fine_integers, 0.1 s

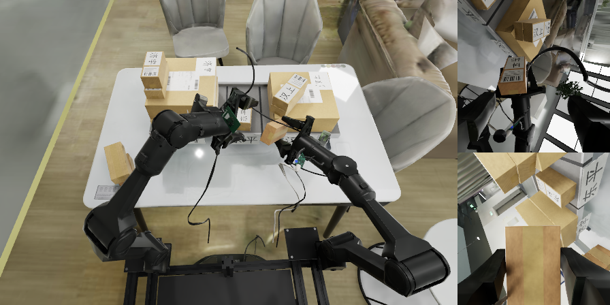R 313 -119 307, 78 58 -24, -49 31 -81, 56. L 254 3 439, 47 -71 -52, 38 -37 85, 83. Camera -136 49 954, 50 0 -87, -1 -100 -1
31279,-11885,30709,-13309,12477,-2532,5569,25433,286,43851,19994,7273,2783,8310

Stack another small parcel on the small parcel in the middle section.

30494,-10937,33110,-12850,11991,-2178,4470,25003,-1373,41313,20463,7602,1485,8360
